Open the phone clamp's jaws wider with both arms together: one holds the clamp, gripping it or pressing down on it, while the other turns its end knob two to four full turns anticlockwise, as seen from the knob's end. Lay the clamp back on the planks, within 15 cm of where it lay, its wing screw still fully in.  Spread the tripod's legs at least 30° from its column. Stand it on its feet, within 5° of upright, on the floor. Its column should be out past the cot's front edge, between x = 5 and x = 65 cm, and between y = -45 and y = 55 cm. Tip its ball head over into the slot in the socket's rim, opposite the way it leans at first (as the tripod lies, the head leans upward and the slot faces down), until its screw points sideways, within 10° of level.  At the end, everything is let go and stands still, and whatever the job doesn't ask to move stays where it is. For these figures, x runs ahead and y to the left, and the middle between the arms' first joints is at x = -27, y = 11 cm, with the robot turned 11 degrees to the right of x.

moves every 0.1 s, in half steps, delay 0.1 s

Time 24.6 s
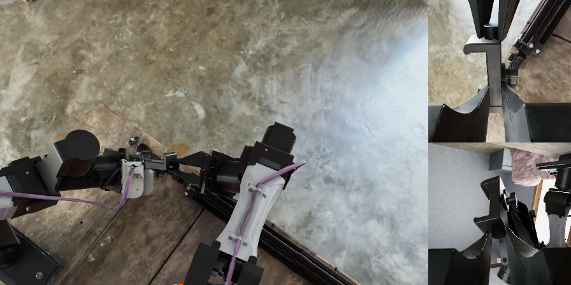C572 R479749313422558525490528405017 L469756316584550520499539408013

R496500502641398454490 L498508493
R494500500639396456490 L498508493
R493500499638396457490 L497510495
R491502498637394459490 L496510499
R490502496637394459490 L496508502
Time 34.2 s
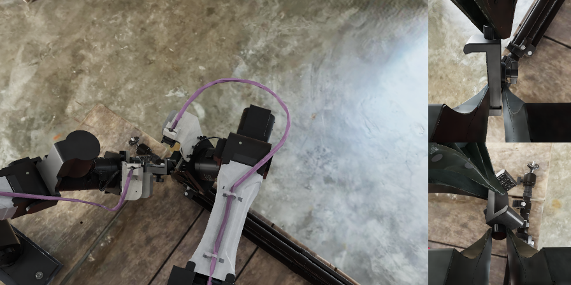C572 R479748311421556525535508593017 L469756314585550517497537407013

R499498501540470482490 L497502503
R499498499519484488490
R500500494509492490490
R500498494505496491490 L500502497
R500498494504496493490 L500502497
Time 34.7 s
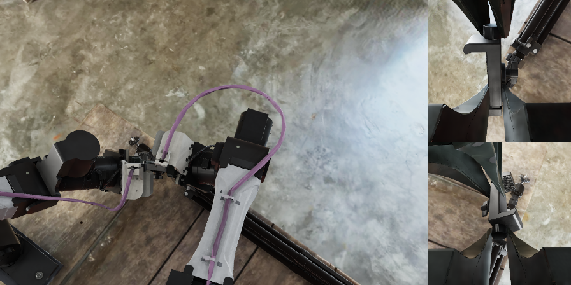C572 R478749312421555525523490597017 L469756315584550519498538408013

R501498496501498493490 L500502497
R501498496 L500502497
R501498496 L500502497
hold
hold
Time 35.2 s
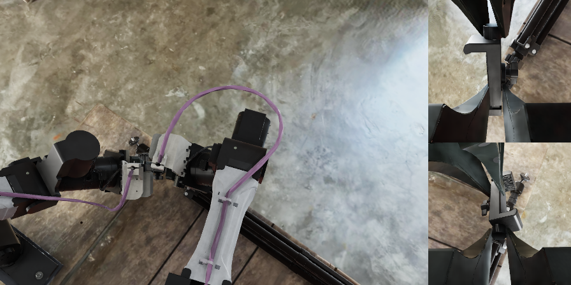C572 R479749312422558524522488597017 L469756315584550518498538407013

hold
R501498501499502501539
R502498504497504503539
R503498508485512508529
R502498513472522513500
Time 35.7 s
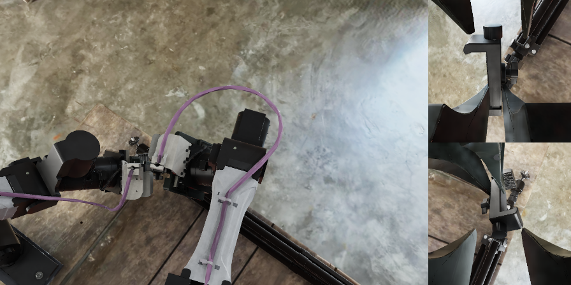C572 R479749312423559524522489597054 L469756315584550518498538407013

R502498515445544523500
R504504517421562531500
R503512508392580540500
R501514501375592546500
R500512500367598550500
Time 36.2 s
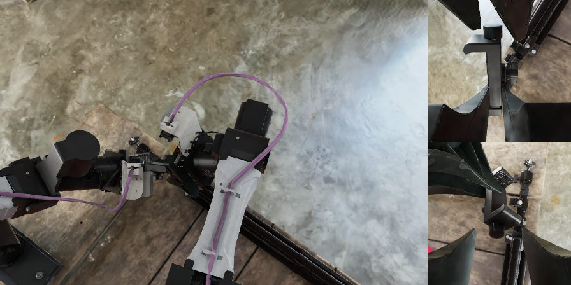C572 R479749312423560524552535578054 L469756315584550518498538407013

R501508501363604551500
R501504501361604550500
R499500504361604550500
R499496507361604550500
R499498507361604550500
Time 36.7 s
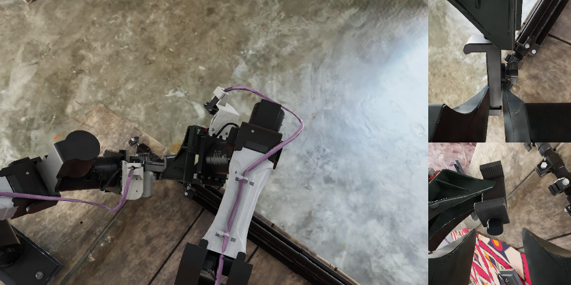C572 R479749310423560523558580487054 L469756315584550518498538407013

R499504504360604551500
R497508503360604551500
R498502509362604548500
R498492511364604547500
R504486517369604544500 L504492501
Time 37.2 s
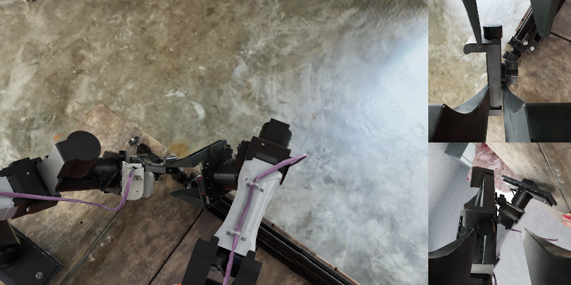C572 R477751308422558521504539408054 L468758315583552518497537407013

R505488521369602544500 L506490500
R510492522385590539500 L506490500
R514496523398580535500 L506492500
R512500519433556523500 L503492500
R511500515461534516500 L503494500
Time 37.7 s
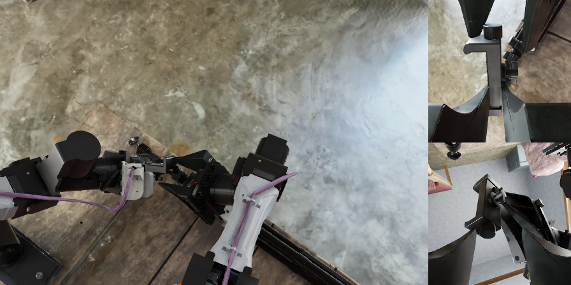C572 R477750310422559523454472416054 L469757315584551518497537407013

R509500511479520511500 L503494500
R506498508490510508500 L501494501
R506498505495508506500 L501494501
R506498505497506506500 L501494501
R504498504499504504500 L501494501
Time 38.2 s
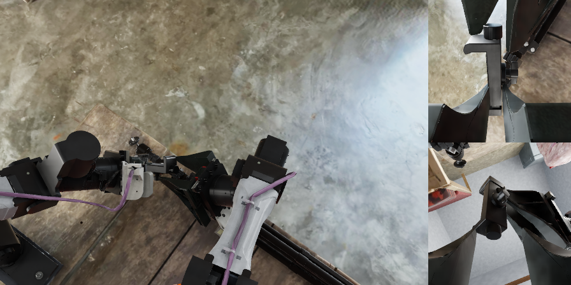C572 R478750311422559523449464422054 L469757315584551518497537407013

R504498504 L501494501
R502498504 L501496501
hold
hold
hold
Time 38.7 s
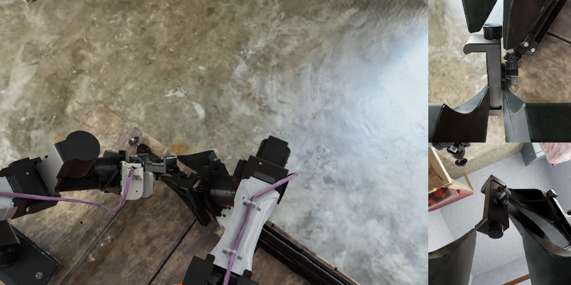C572 R478749311422557524449463423054 L469757315584551518498537407013

hold
hold
hold
hold
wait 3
R501502501500500500460
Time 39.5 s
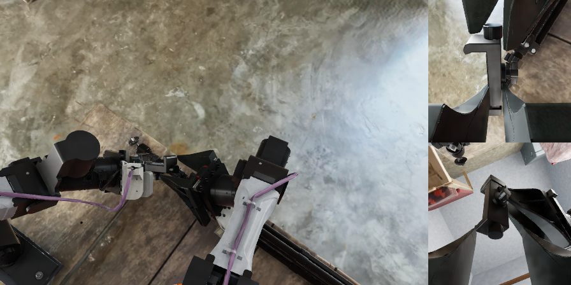C572 R478749311422557524449463422054 L469757315584551518498537407013

R501502501500500500460
R501502501500500500463
R499500499500500500484
R499500499500500500485
R499500499500500500485
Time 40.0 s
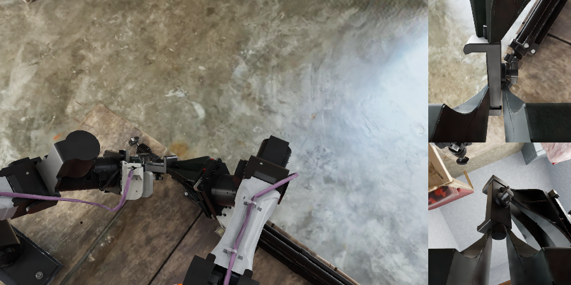C572 R479750311422557525449463422017 L469757315584551518497537407013

R499500499500500500485
R500500506512488495490
R502500510528478490490
R502500513558458480490
R503498511585440471490
R502496507609424463490 L501500496
R502494504625412457490 L501502493
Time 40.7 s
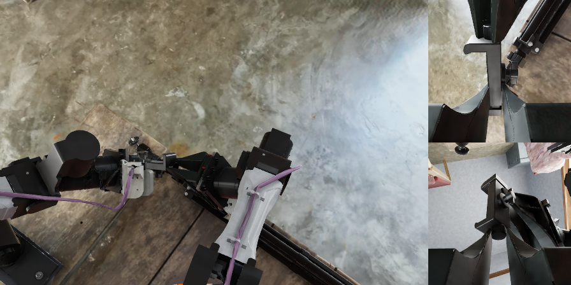C572 R479750313421556524469496405017 L469756316584551521500539408013

R500494500633406453490 L502502491497506497490
R500492500639402453490 L502504491497506497490
R498494496639400453490 L501506490497506500490
R496496496641400454490 L499508489
R494496495641398454490 L497508492
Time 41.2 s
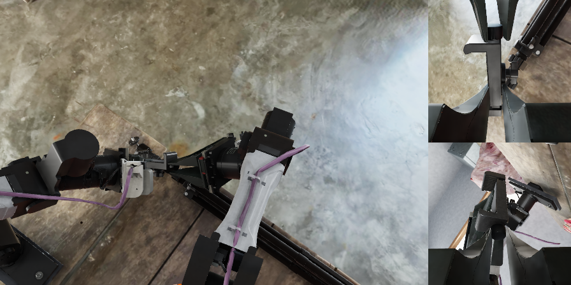C572 R479748313422557525523563426017 L469756316585549520499538408013

R493496493639398456490 L497508495
R493494493639396456490 L497506497
R492492490641396454490
R495488490645398453490
R497488489645398453490 L502498504
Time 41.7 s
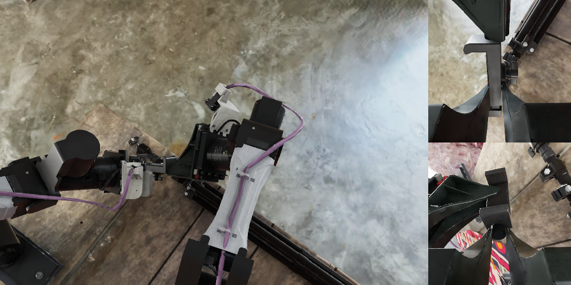C572 R479749312421557524562574527017 L469757314584551517497536407013

R495492490641398454490 L500500506
R497494495638398454490 L498500509
R497496500621410461490 L496502510
R497496503606422466490 L496502510
R496498504571448475490 L496502507
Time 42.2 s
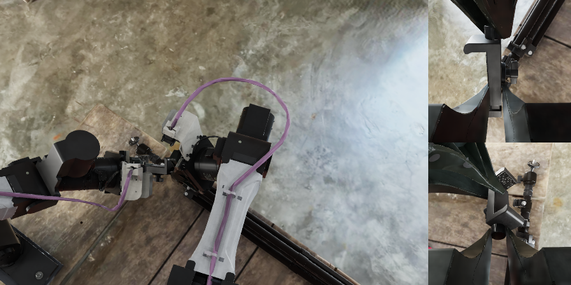C572 R479749311421557524536509593017 L469756314585550517497537407013

R497496500544468483490 L496502504
R499496499523482489490
R498496496514490491490
R500496494510494492490
R500496494505496494490 L501502496
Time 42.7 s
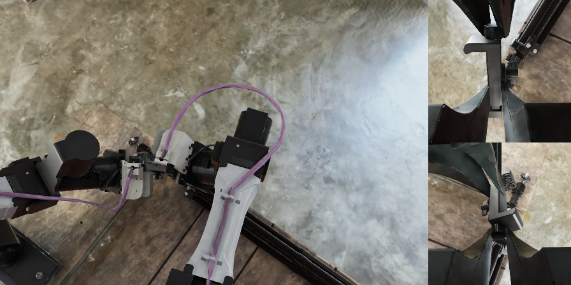C572 R479749312421556524524491597017 L469756315584550519498538408013

R500496494503496494490 L501502496
R500496494
R498498496
R500498497
R500498497
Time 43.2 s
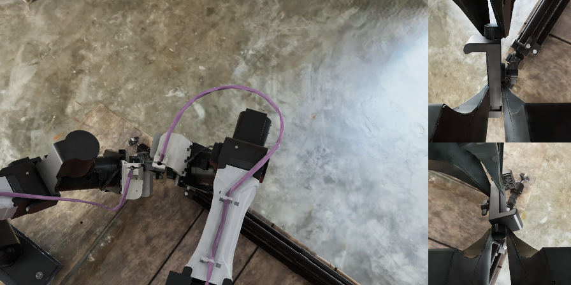C572 R479749312422558524522489597017 L469756315585550518498538407013

hold
hold
R500498500499502501539
R500498503499504501539
R502498507486512506530
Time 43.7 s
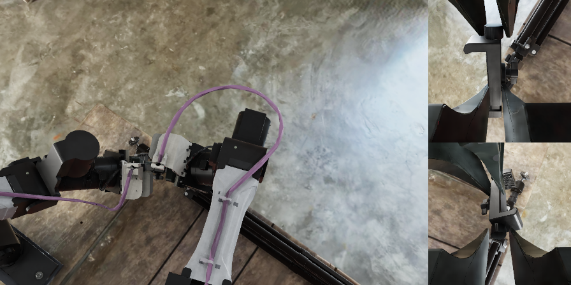C572 R479749312423559524521488597054 L469756315585550518498538407013

R501498511472522513500
R502500513445544523500
R502504515419562530500
R502514510390580541500
R502518504374592548500
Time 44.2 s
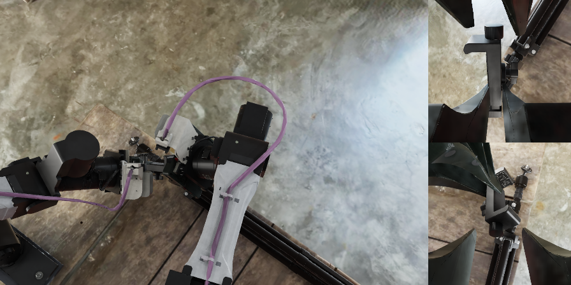C572 R479748313424559525540514591054 L469756315585550518498537407013

R501514501365600548500
R503508500362604548500
R503504503361606550500
R502504504360606549500
R500504506358606550500
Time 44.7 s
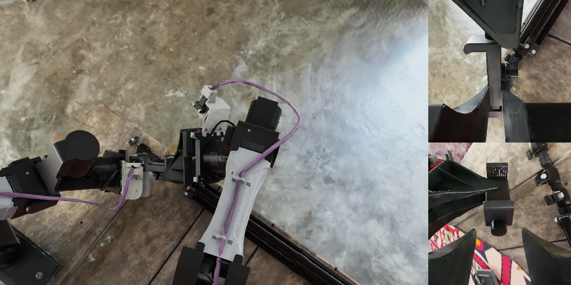C572 R479749310423559523562578508054 L469756315585550518498537407013

R499504504358606550500
R499510501357606552500
R499510504358606550500
R500504508361606547500
R501494511364604547500
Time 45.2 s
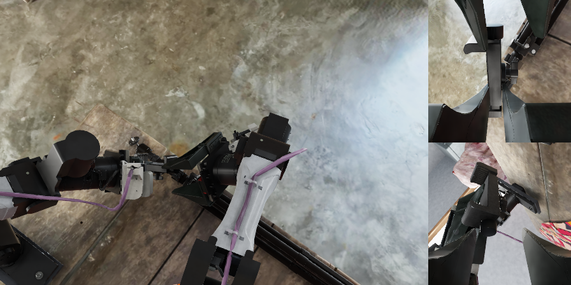C572 R477751308421558521517553417054 L469757315584551518497537407013

R507490517368604542500 L501494501
R511494521368604542500 L503492500
R514500523382592539500 L503492500
R515502525397582534500 L503492500
R515504522430556524500 L501494499
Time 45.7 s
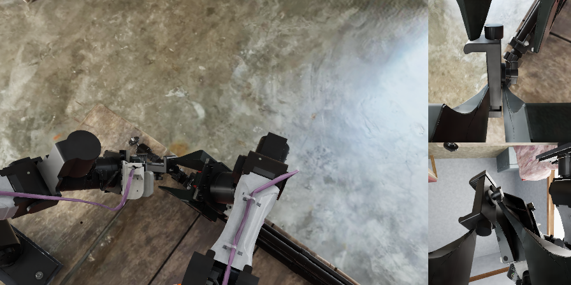C572 R477749309422558522464487408054 L469758315584551518498537407013

R514504515458536516500 L501494499
R510504509478520510500 L501496499
R507504507488512508500
R507504507493510505500
R506504505496508504500
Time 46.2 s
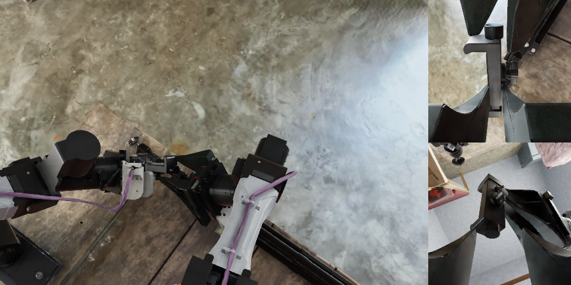C572 R478749311422558523450465421054 L469757315584551518497537407013

R506502503496506504500
hold
hold
hold
hold
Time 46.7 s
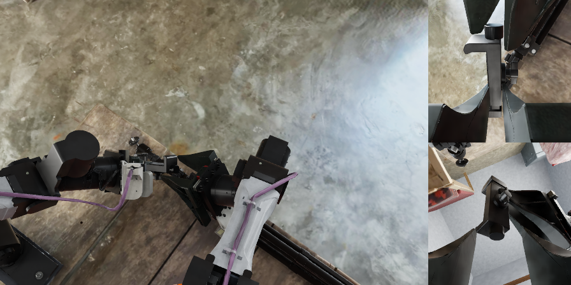C572 R479750311422558524449463423054 L469757315585550518498538407013

R500500500501500501460
R500500500501500501460
R500500500500500500463
R496500499500498500484
R497500500500498500485
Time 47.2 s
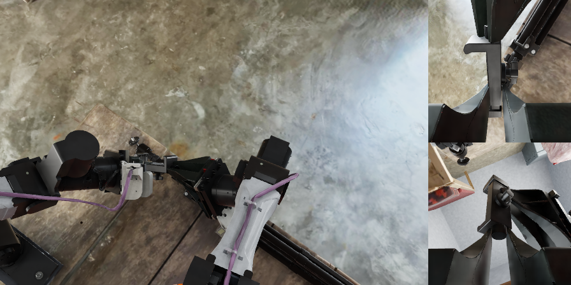C572 R479750311422558525448463423017 L469756315585550518497537407013

R497500500500498500485
R497500500500498500485
R500500506515488495490
R505502512529478491490
R505500515560456481490
R504498517586440473490
R502496513610422464490
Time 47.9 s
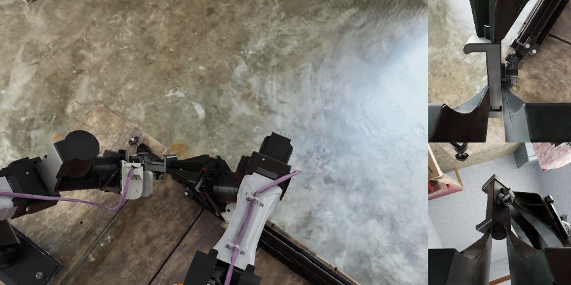C572 R479750312422557524457478413017 L469756315584550519498538407013

R501494511625412459490
R500494508636404456490 L500502497
R499494504639400456490 L498504496
R497494503641400454490 L498504496
R494492500642398456490 L498504496
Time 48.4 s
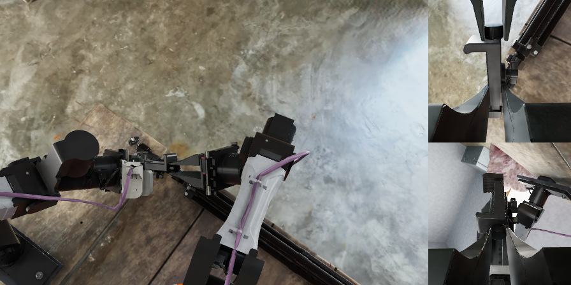C572 R479749313422558524517557419017 L469756315585549519499537407013

R493492499641398457490 L499504499
R490494499639396456490 L497504500
R490494499638396457490 L497504503
R491490498641396457490 L499500507
R496486496643396454490 L500496508
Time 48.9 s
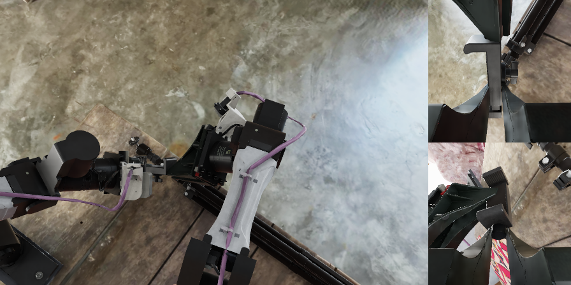C572 R479750311421557524560580507017 L469757314584551516496535406013

R495486493643398454490 L502494507
R497490495641398454490 L502496507
R497494500638400454490 L499496507
R496494507621410461490 L498498509
R498494511606422466490 L498498509
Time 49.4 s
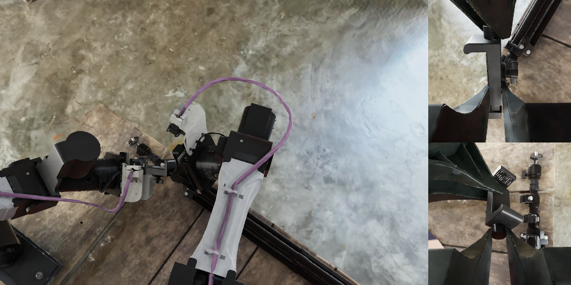C572 R479749311422558525543521588017 L470757314585551515495537407013

R499496510571448478490 L499498507
R499496507543468485490
R500496503522484490490
R500496500514492494490
R500496500508496494490
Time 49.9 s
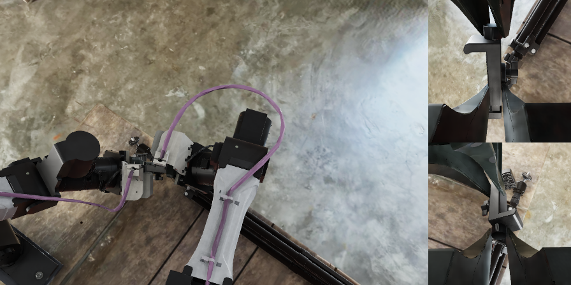C572 R478749312421557524524492597017 L469757315584551518497538408013

R500496497505496497490
R500496497
hold
hold
hold
